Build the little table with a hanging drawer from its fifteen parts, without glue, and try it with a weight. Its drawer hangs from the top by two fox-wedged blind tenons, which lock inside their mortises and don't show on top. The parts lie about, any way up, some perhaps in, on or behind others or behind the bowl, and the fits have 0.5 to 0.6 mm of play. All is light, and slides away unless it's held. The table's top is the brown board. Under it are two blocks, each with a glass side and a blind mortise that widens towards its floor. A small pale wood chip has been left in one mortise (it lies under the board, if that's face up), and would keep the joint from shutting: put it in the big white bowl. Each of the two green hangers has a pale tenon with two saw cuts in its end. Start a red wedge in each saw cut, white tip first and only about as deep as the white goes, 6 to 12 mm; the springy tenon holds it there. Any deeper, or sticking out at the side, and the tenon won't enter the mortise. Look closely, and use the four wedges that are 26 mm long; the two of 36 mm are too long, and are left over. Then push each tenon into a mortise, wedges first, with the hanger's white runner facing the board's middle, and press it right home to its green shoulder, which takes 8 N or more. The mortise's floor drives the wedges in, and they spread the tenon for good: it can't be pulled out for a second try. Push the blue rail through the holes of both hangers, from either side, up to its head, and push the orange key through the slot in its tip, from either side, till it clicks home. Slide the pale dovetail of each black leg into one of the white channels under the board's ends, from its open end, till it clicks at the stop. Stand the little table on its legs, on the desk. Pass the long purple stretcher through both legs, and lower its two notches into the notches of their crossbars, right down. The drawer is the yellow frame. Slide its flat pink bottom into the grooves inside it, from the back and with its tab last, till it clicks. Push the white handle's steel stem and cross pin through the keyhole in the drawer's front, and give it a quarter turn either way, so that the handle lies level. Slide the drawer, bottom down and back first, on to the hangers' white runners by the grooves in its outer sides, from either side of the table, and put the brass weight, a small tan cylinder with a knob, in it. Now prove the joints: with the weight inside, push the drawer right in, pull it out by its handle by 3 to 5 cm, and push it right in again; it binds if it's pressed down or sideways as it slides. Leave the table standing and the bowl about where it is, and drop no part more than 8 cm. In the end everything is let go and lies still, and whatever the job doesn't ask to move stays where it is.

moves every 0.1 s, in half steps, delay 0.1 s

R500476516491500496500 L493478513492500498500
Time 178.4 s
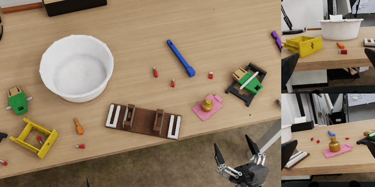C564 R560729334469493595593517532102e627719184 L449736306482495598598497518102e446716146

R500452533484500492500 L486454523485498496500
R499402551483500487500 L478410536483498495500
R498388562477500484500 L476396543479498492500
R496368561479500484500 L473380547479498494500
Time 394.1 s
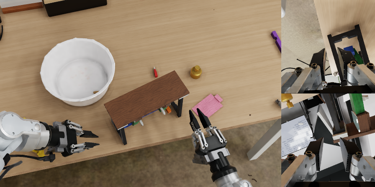C564 R537721351465497594415460467028e648698258 L469732329563576519481491598022e415618244

R592492528464522557500
R593490531467522555500
R593492531469522556500
R596488529472524559500e521500429
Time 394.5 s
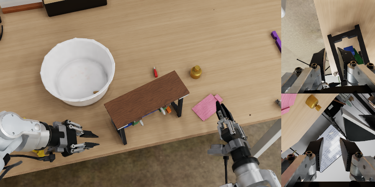C564 R556722357478514597437422497028e654693249 L469732329563576519481491598022e415618244

R601494527472526561500e519498428
R603496525473526561500
R605498524475526562500
R610500523475526562500e495526416
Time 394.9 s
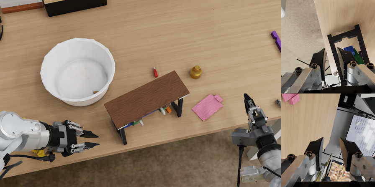C564 R575723361485528595481405525028e658693235 L469732329563576519481491598022e415618244

R613504519477528564500e477558405
R618506517478530567500
R616510516480528567500
R618512517480530567500
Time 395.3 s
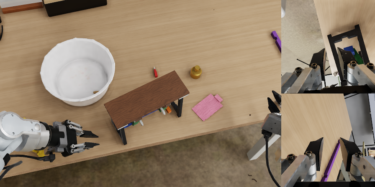C564 R595725364485539591532415542028e654702219 L469732329563576519481491598022e415618244

R619522519480530567500
R614524522482530570500
R609532525482532568500
R601540525481530565500
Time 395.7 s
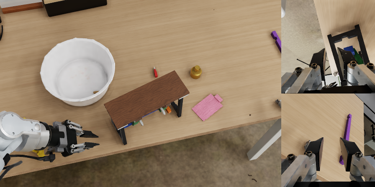C564 R616731367481546587576451542028e645714213 L469732329563576519481491598022e415618244

R584548520482526559500
R573544519485526550500
R550536515488520538500e493508519
R538524514492514529500e505496514
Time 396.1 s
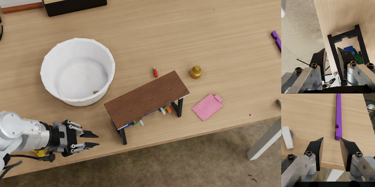C564 R631741369477549584595491531028e638721217 L469732329563576519481491598022e415618244

R523514508496506514500
R511504505
R500492506
R500492506
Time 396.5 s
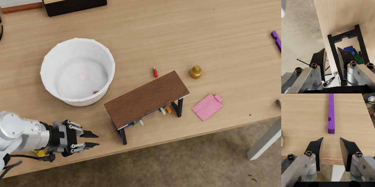C564 R635745370476550583596500527028e639720218 L469732329563576519481491598022e415618244

R500492506
R500492506
R501494504
R501496502
hold
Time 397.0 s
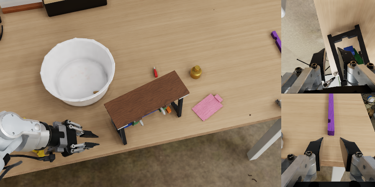C564 R635744370476549584596500527028e639721218 L469732329563576519481491598022e415618244

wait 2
R492512521
R487524542
R484530543
R489526541e510490534
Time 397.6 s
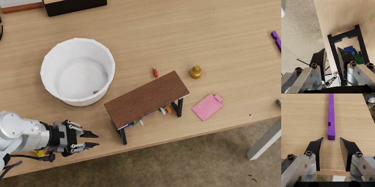C564 R633747376476549584596500527027e638721222 L469732329563576519481491598022e415618244

R493518527e517484521
R496512514
R498508506
R501502504
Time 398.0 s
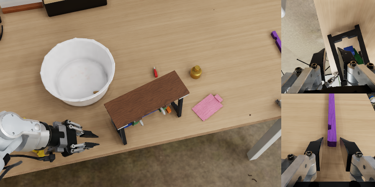C564 R631750380476549584596500527027e640720227 L469732329563576519481491598022e415618244

R501502502499502498472
R500500500499502498472e511490499
R496498499500500500484e511488497
R497502495501498498487
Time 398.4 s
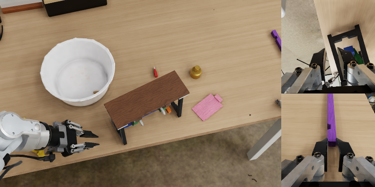C564 R632749382477549584597500526013e640719227 L469732329563576519481491598022e415618244

R500512494498498499487
R499508496498500499487
R501504498
hold
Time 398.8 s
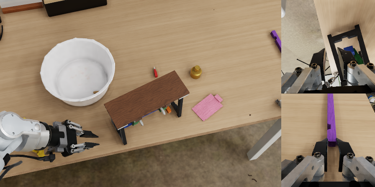C564 R632750381477549584597500526013e641719227 L469732329563576519481491598022e415618244

hold
hold
hold
R498468499502498499490 L499490498490482497506
R494436498 L497482495483464493506
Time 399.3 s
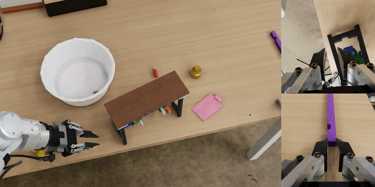C564 R631749381477550584596500526013e641718226 L469731330562576520478493597023e414617243

R452426485521490489490 L501472490476448489500
R410436472539480479490e506494439 L502468486468438487500
R381462456542474476490e500496430 L502464484469436486500
R379464456543472472490 L500464484469436486500e476490442
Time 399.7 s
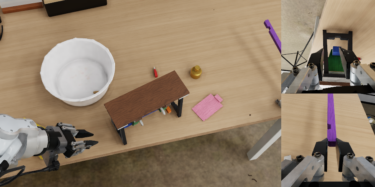C564 R620735378473535590593484534013e642717220 L467726329558576530441513579027e412613235

R375466455544472474490 L496466482467438483500e476496442
R377464455544474474490 L501460488470438480500
R377464455544474474490 L494460490470436480500
R379462458544472474490 L491460487470438480500
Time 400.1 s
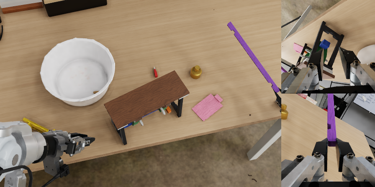C564 R595726369460510591578452540013e641718211 L465718327551577539415538535027e408611224

R381464458544474474490 L484458490468438479500
R383462459544474474490 L479458492467438477500
R380454462546474475490 L472456497463442476500
R381446466548474475490 L468454496461444477500
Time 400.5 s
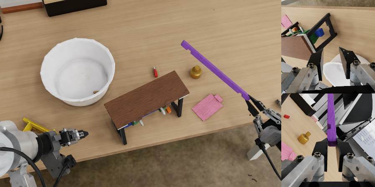C564 R570718359443492581557425533013e639720211 L463709325545579542419556482027e410605218

R381448466545474477490 L461444506461444477500
R384448467545474477490e494512554 L461440506459444475500
R386450468548474475490e500506564 L461438515459444477500e531472514
R386452468546474475490 L466438518458444479500e518490517
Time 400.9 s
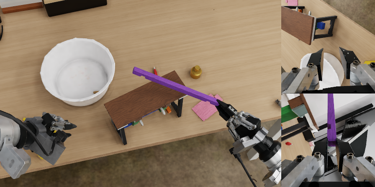C564 R545709350425479563536408513013e636723219 L457698325546582535450556434027e419595220

R401456474539478479490 L488442528457446476500
R415456478536482483490e506490570 L500448533456450478500
R436466485528486487490e520476565 L512462532461460483500
R452476487520488489490 L525470531466466487500e517510552
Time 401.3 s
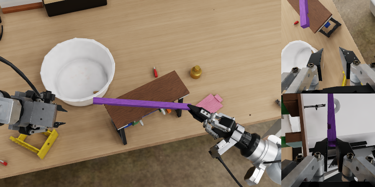C564 R525702343413477545521403491013e636723231 L456686329548584525490534406027e424593227

R476486498510494494490 L529480524474476489500e512514542
R493488504e518478525 L528484520480484489500
R498494506e520478520 L513494512489492495500
R499496504 L502500507
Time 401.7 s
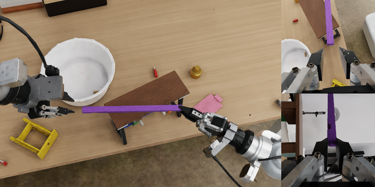C564 R521700342411478540518403486013e639720237 L461682334551584518509516402027e427595234

R501494504
R502492507
R501494504
hold
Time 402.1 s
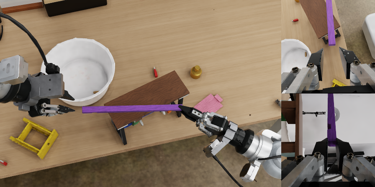C564 R521700342411478539518403486013e640719237 L461682334551584518509516402027e428595235

hold
hold
L512518501502500501500
L526536505506500502500
L529544499
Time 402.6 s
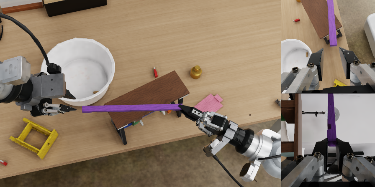C564 R521700342411478540518403486013e640719238 L462684335551584520509518402027e428595236

L525542498
L515528500
L511518499
L506508500
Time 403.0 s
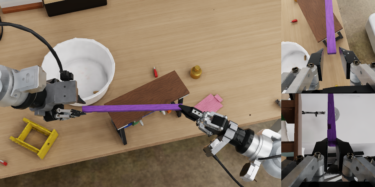C564 R521700342411478540518403486013e640719238 L466690336551584520509518402027e428596237

L504506499
L502504499498502499473
L501502498500502500473
L499500502500500500484
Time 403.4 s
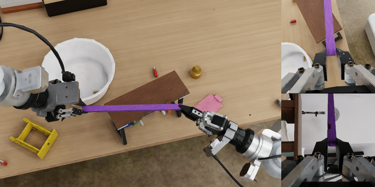C564 R521700342411478540518403486013e640719238 L467692336551584519508517402015e429596238

L500500500500500500487
L500500500500500500487
L500500500500500500487
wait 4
R500500500500500500514
R500500500500500500514
R498500499500500500512
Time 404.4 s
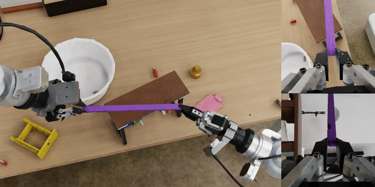C564 R521700342411478540518403486019e640719238 L467691336551584519508518402014e429596238

hold
hold
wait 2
R528508487
R559516474
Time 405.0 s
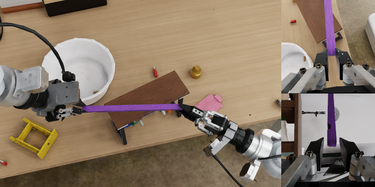C564 R522699342411477539519403485026e641717237 L467691336551584519508518402014e429596238

R563528471e558440470
R553526473e555436481
R525520482
R506514491
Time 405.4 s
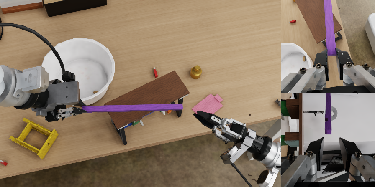C564 R532701338411477539518403484026e649709233 L467691336551584519508518402014e429596238

R501506496
R501506496
R501506496
R501506496
R501504498
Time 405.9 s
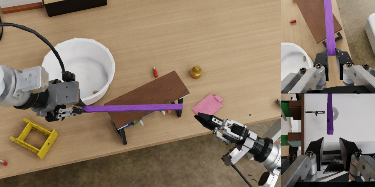C564 R533702337411477539518403485026e650708233 L467691336551584519508518402014e429596238

hold
hold
R500516508510494492540 L480518482499502496490
R501530519520486487540 L460534465496502491490
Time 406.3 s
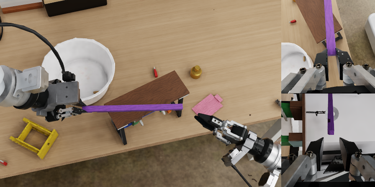C564 R533703336410478538517403484032e650708234 L467692335552583519508518402014e427597238

R505534536523484483540e493488573 L440556447493502488490
R505534543525484482523e495478583 L435564439493506488490
R504538540528482479511 L431570440490500489490
R503538542526482480500 L426568450490494489490e443558475
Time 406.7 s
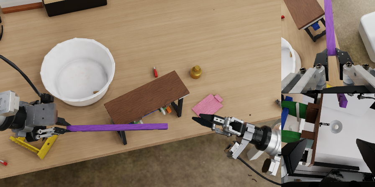C564 R533711340404485522508405469078e648706246 L455702325559580515506514401014e419604234

R503534544525482482500e479482581 L423566453492490492490e444556469
R503534544528484480500e481468586 L427566456492486492490
R503538542526484478500 L428568458495486497490
R504534540526482480500 L422572457496488499490
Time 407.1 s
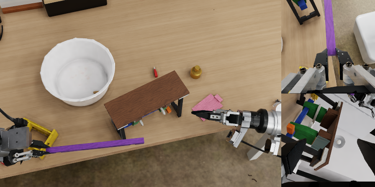C564 R533721346400496506500412452079e643703261 L440716316562577515514507401014e409614229

R501532542527482482500 L429576465496482499490
R501532544528482480500e465462580 L431584471496476499490
R501532544526484480500e465454578 L457584484495468497490e468550473
R502532540526484480500 L477582500493462494490e472550474
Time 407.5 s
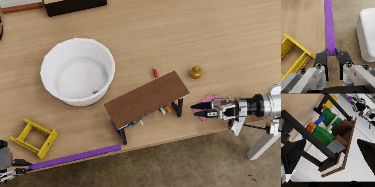C564 R534729352401510493497424435079e636699274 L426732310560577522529505404014e403621225

R502524532519486484500 L504560507496468493490
R501514529515490490500 L511542507496476493490
R501504521510496494500 L510520501497488495490
R497496512e497484512 L505508497
